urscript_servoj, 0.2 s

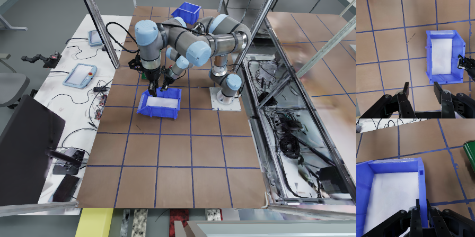R joints 143 -31 40 -122 -113 54, 547 391 134, 50 5 -87, -8 -99 -10, 14. L joints -50 -107 -55 -107 89 46, 546 656 436, 0 0 -100, -8 -100 0, 54. Camera 446 1133 1019, -3 -48 -88, -100 -1 4
servoj([2.4904, -0.5359, 0.7058, -2.1309, -1.9692, 0.9398]) # right
rq_move(215) # right
servoj([-0.8745, -1.8661, -0.9647, -1.8662, 1.5617, 0.8037]) # left
rq_move(99) # left

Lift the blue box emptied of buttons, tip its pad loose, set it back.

servoj([2.4484, -0.6678, 0.9941, -2.5031, -1.8160, 0.9725]) # right
rq_move(255) # right
rq_move(98) # left
